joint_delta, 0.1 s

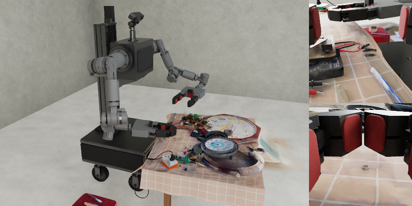R joints -81 76 -27 -66 101 -98 -49, 467 -188 53, 97 24 -3, 24 -97 -1, 3. L joints -106 -68 98 -58 -106 102 107, 395 162 123, -14 -99 -8, -99 15 -5, 106. Torso joints 315. Base. Camera 956 -1796 861, -35 87 -34, 93 37 0

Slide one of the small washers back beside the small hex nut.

R513481490474500512493497 L500500500500500500500499 B500500500
